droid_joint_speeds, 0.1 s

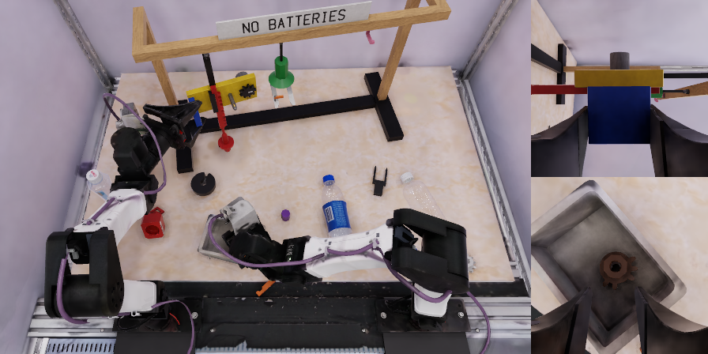R joints 78 103 56 4 33 26, 163 107 70, 64 50 -58, 61 -79 -1, 39. L joints 1 78 37 41 27 -90, 404 205 265, 90 -43 0, 1 0 100, 50. Camera -157 16 960, 49 4 -87, 1 -100 -4

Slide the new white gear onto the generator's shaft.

[-0.02, -0.41, 0.07, -0.58, 0.00, 0.08, 0.47, 0.00, 0.00, 0.00, 0.00, 0.00, 0.00, 0.91]
